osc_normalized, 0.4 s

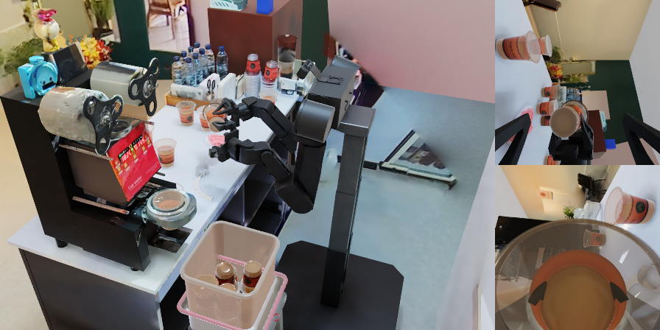R 446 30 199, 63 77 -11, 2 -16 -99, 64. L 372 188 229, 92 -39 0, -2 -6 100, 97. Camera -297 1525 1118, 31 -76 -56, -93 -38 0

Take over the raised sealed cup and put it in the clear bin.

[-0.014, 0.126, 0.026, 0.117, 0.032, 0.024, 0.54, 0.042, -0.113, -0.031, -0.059, 0.007, -0.011, -0.96]
